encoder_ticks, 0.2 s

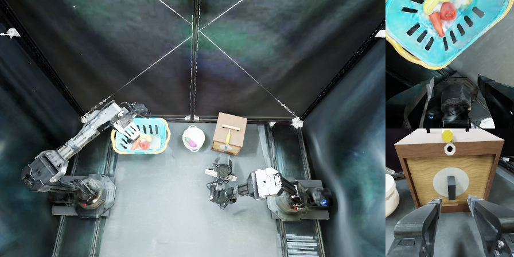R joints 2 33 29 -72 92 154, 192 -165 77, 97 -24 -11, -24 -97 0, 36. L joints 47 -11 9 0 94 -3, 210 284 254, -2 2 -100, -66 -75 0, 62. Camera -222 7 1252, 43 -1 -90, 1 -100 2
2073,2428,2373,1231,3098,3800,36,2588,1919,2147,2053,3116,2018,62

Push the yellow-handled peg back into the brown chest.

2083,2421,2371,1235,3101,3790,36,2588,1919,2147,2053,3116,2018,62
